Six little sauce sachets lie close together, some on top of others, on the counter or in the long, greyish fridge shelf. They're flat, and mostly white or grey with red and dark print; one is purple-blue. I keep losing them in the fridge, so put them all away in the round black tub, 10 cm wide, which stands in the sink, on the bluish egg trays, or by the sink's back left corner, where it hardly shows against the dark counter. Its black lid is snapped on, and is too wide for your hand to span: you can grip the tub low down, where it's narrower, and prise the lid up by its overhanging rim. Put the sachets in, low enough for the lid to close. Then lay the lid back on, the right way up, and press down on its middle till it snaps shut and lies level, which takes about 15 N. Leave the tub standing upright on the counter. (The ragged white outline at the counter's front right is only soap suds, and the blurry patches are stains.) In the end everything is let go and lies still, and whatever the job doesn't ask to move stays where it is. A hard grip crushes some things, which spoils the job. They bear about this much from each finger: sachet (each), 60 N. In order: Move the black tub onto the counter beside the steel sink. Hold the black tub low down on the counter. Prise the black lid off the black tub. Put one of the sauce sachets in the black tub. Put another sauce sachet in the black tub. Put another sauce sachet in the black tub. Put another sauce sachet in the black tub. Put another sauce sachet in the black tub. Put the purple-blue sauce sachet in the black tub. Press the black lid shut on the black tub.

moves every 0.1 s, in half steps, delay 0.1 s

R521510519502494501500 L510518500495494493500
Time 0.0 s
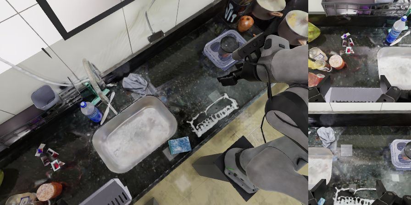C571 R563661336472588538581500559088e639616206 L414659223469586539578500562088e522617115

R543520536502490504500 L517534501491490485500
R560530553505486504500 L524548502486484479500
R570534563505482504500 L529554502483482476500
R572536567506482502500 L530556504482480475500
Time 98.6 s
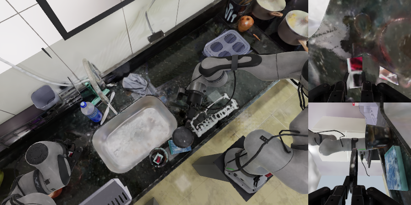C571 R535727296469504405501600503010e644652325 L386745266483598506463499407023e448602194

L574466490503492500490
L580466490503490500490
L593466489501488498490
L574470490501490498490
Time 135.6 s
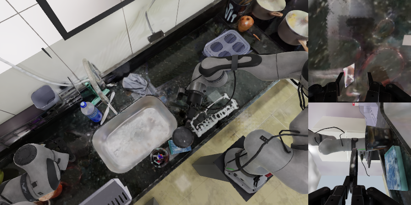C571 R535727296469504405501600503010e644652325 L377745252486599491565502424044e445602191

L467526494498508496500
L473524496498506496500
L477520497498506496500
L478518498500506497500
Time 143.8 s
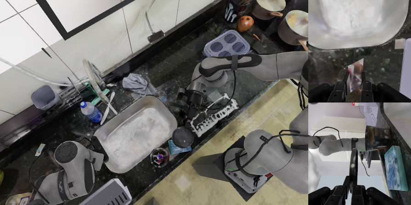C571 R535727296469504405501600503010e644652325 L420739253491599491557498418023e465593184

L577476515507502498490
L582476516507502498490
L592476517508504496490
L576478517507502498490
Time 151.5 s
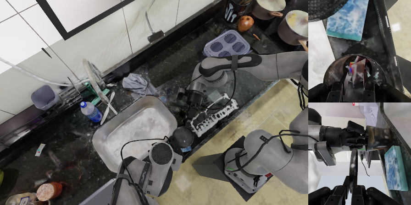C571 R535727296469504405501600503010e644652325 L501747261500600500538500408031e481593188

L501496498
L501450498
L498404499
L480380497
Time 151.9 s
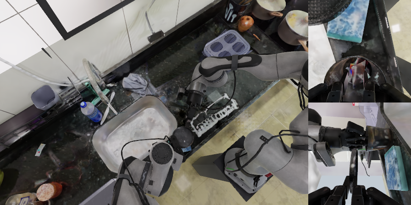C571 R535727296469504405501600503010e644652325 L503745262501600500539499408031e482592186

L458370492501506508500
L432406486499512514506
L413446484498514516506
L404480482496514515505
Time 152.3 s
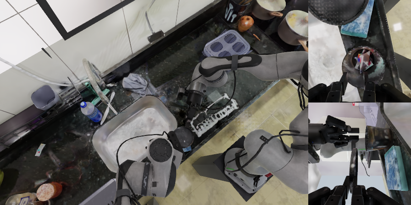C571 R535727296469504405501600503010e644652325 L498730264498600501538502408035e489589173

L394504482493514515505
L388514480492514517505
L388516483492516517505
L422514486493514509500
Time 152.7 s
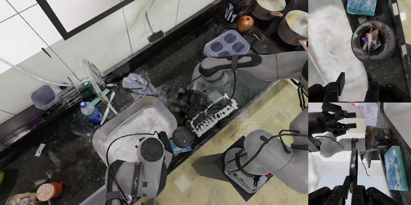C571 R535727296469504405501600503010e644652325 L483729264489599501534505406042e489589171

L425516489494514508500
L421516493495514509500
L408518496496516512500
L430516495497512508500
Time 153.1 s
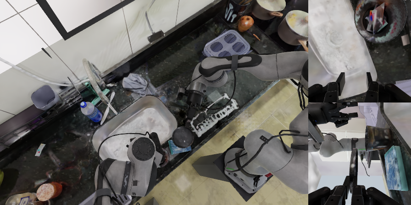C571 R535727296469504405501600503010e644652325 L471730264483599500529505404042e487589173

L427518495497512508509
L422518499495514509509
L409518502496514512507
L432514502497510508500
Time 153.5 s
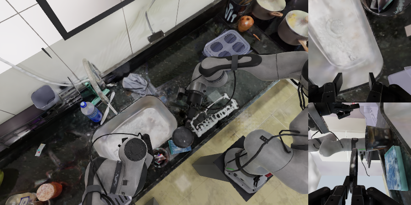C571 R535727296469504405501600503010e644652325 L460732263477597500523505403051e484589176

L431516504497508508500
L425516504497510508500
L413516507497510510500
L432514505498508506500
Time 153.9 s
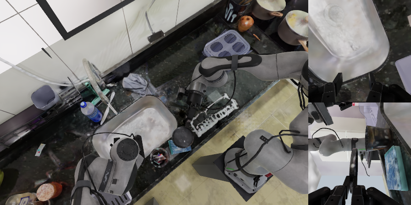C571 R535727296469504405501600503010e644652325 L448733264471596500518505402051e479590179

L431516506497508508509
L425518507497508508509
L413518507497510510507
L434516506498506506500
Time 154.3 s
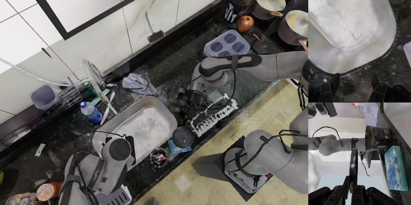C571 R535727296469504405501600503010e644652325 L437735264465594500513505401060e474591182

L431518506498506506505
L425516507498508509505
L413516510498510512505
L434514506499508507500
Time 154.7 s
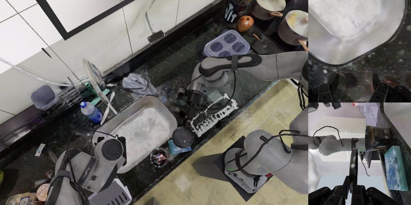C571 R535727296469504405501600503010e644652325 L425736265460592501509505400065e468592185

L431516506498508506504
L425518507497508508500
L413518510497510510500
L433516508499508507500
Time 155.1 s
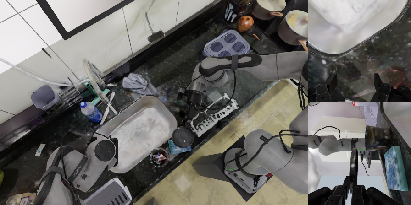C571 R535727296469504405501600503010e644652325 L414738266455589502504504400069e463594187

L430516508498508509505
L424516509498508509505
L413516510497510510500
L433514508498508506500
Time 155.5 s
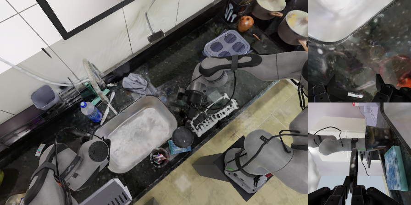C571 R535727296469504405501600503010e644652325 L403739266450586504499504400074e458597190

L428516507499508507505
L423516507498508509505
L411518509498510512500
L433516508499508507500
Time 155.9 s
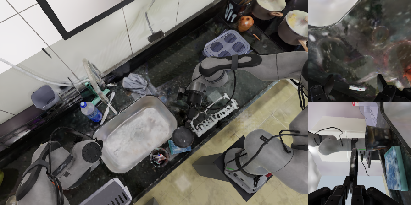C571 R535727296469504405501600503010e644652325 L391741267445583505495502400079e452599192

L430518508499508507504
L424518511499510507500
L412516511498510509500
L431514509498508506500
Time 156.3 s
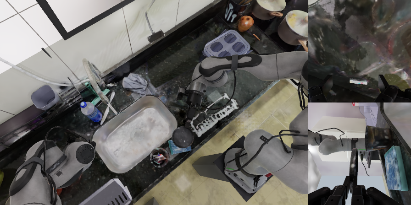C571 R535727296469504405501600503010e644652325 L380742267440580506490501400083e447603194

L428518510500506503500
L424520511500506503500
L412520511
L431518509
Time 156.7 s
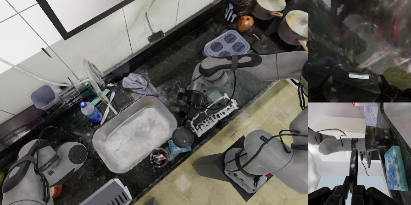C571 R535727296469504405501600503010e644652325 L369744268437577507488500401083e442606196

L428522510
L423522510
L417522511497506498500
L430520508497506498500
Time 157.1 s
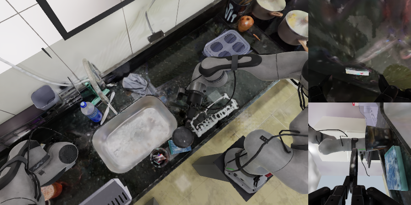C571 R535727296469504405501600503010e644652325 L358746269436577508489501401083e437611197

L440524508498506496500
L451526510498506496500
L457524509498506496500
L463522509497506498500
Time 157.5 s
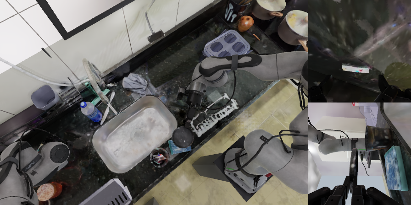C571 R535727296469504405501600503010e644652325 L349749269436577508489501401083e432615198

L467520507497506498500e480526509
L472516506498506496500
L475514506498506496500
L477512507497506498500
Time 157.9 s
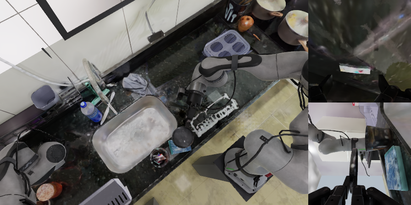C571 R535727296469504405501600503010e644652325 L345752270437577508489501401083e430619200

L479510507
L482510506
L488508506
L491504505
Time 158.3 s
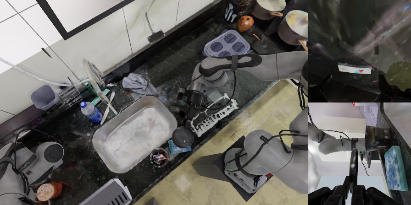C571 R535727296469504405501600503010e644652325 L342753270436577508488501401083e428621200

L495502503
L496502502
hold
hold
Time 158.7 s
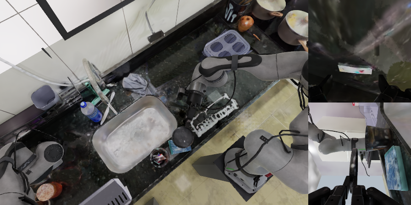C571 R535727296469504405501600503010e644652325 L342753270436577508488500401083e428621201

hold
hold
hold
hold
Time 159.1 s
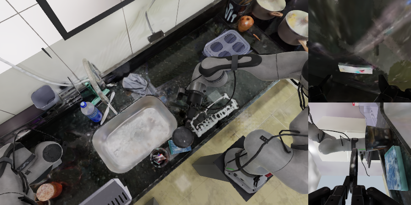C571 R535727296469504405501600503010e644652325 L342753271437577508486499401083e428621201

hold
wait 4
L496506502
L493512502500498500500
L489516501
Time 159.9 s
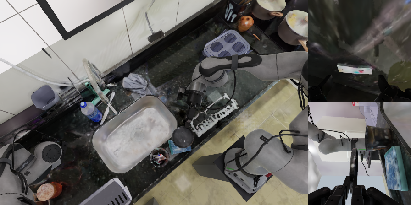C571 R535727296469504405501600503010e644652325 L341754270438578508486499401083e427622200

L490514503
L489514501
L488514503502498501500
L486514502
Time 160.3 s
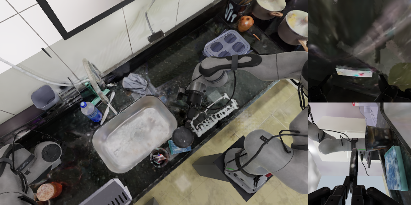C571 R535727296469504405501600503010e644652325 L340756270438578508487499401083e426624201

L488514503502496501500
L490510503
L493506502
L494502501
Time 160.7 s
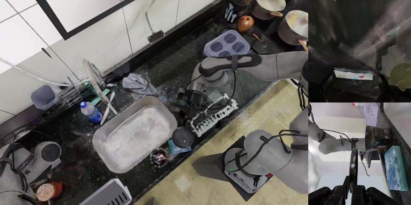C571 R535727296469504405501600503010e644652325 L339758271438578508487500401083e425625201

hold
hold
hold
hold
